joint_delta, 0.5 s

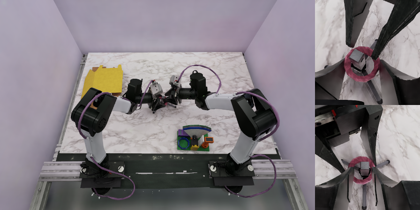R joints 26 105 51 28 -47 -21, 351 -4 101, 23 92 -31, 97 -23 2, 33. L joints -26 111 48 37 47 21, 352 13 62, 25 -92 -31, -97 -26 -1, 56. Camera -107 49 848, 48 -1 -88, -1 -100 0

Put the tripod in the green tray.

R511529515512515516501 L500500500500500500459
